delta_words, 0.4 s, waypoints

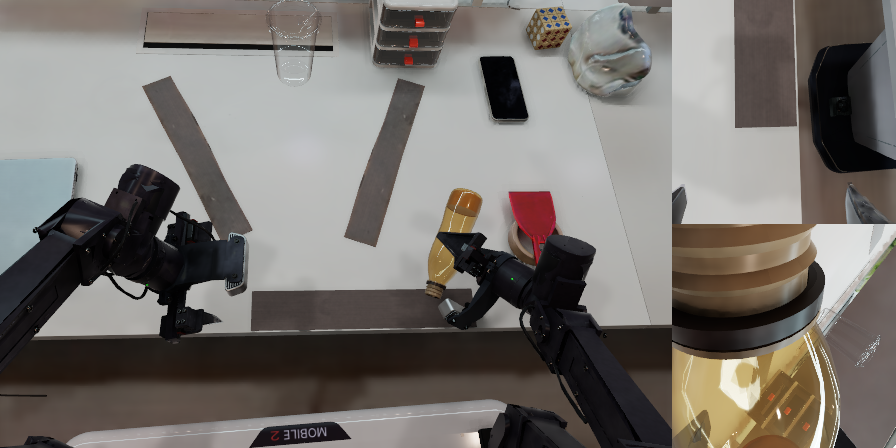R 237 769 322, -58 48 66, -63 -78 1, 51. L -114 731 226, 49 87 0, 3 -1 -100, 80. Camera 859, 7 91 41, 100 -7 0

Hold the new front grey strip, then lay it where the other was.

R right 28 up 16 near 2 tipnear 25 ccw 1 tipleft 11 close 17 L right 50 down 92 away 3 tipaway 6 ccw 1 tipleft 1 open 6
